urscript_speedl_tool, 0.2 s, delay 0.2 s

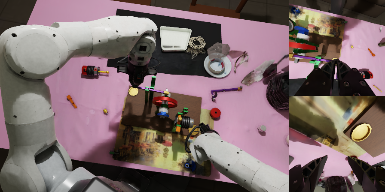R 313 901 122, 39 88 28, -48 -7 87, 56. L -39 744 306, -15 96 -25, -99 -15 3, 0. Camera 960, 0 95 33, 100 0 0

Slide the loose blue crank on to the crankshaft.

speedl(in_tool([0.010, -0.005, 0.002, 0.01, 0.01, 0.01]), a=5) # right
rq_move(78) # right
speedl(in_tool([0.000, 0.000, 0.000, 0.00, 0.00, 0.00]), a=5) # left
rq_move(255) # left
